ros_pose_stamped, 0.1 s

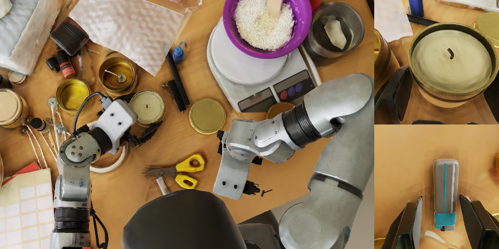R 157 -125 16, -6 3 -100, 63 78 -1, 36. L 294 2 20, 28 -84 -46, -95 -32 1, 64. Camera 105 -8 963, 14 -5 -99, -36 -93 0
right_pose: {position: {x: 0.1572, y: -0.1248, z: 0.0156}, orientation: {x: -0.335, y: -0.942, z: -0.005, w: 0.033}}
right_gripper: {position: 0.0357}
left_pose: {position: {x: 0.2942, y: 0.0024, z: 0.0196}, orientation: {x: 0.695, y: -0.497, z: 0.420, w: 0.306}}
left_gripper: {position: 0.0644}

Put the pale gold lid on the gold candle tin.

right_pose: {position: {x: 0.1623, y: -0.1139, z: 0.0250}, orientation: {x: -0.376, y: -0.919, z: -0.042, w: 0.107}}
right_gripper: {position: 0.0433}
left_pose: {position: {x: 0.2942, y: 0.0023, z: 0.0197}, orientation: {x: 0.695, y: -0.497, z: 0.419, w: 0.306}}
left_gripper: {position: 0.0546}
